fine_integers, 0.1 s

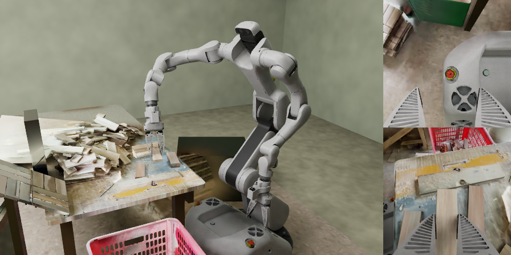R 520 -104 84, 17 40 -90, 92 -38 1, 46. L 120 252 -289, 14 0 -99, 0 -100 0, 119. Base. Camera 1386 1401 854, -55 -76 -34, -81 59 0
51951,-10446,8428,-23700,-15837,-5407,4569,12019,25209,-28868,31297,0,2177,11927,0,0,0

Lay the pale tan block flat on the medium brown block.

48287,-10467,8312,-23700,-15837,-5407,4126,12018,25212,-28869,31303,-6,2173,11917,-15,12,-5
